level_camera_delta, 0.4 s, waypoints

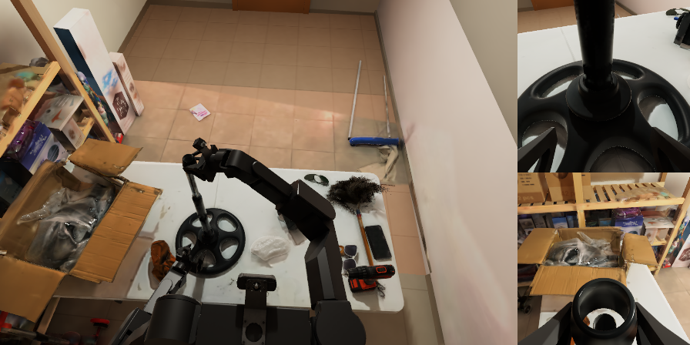R -210 811 580, -90 35 24, 25 -2 97, 46. L -256 1345 490, 38 36 85, 91 1 -41, 74. Camera 1474, 1 83 56, 100 -1 0

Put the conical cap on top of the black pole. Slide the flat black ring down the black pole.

R499503502499502499454 L497497499500499500501
